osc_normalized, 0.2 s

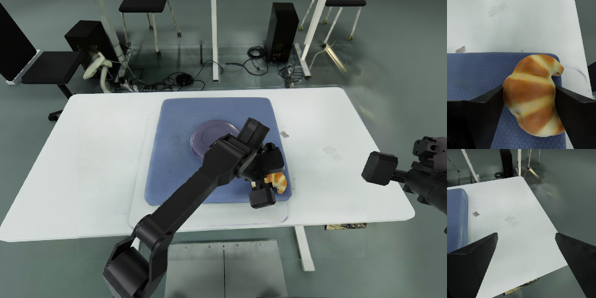R 317 -393 213, 76 -23 -61, -29 -96 0, 80. L 366 -131 73, 17 -60 -78, -99 -9 -14, 56. Camera 87 12 617, 57 -2 -82, -3 -100 1

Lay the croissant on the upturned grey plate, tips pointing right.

[0.000, 0.000, 0.000, 0.000, 0.000, 0.000, -0.86, 0.030, 0.023, 0.177, -0.036, -0.034, 0.072, -0.31]
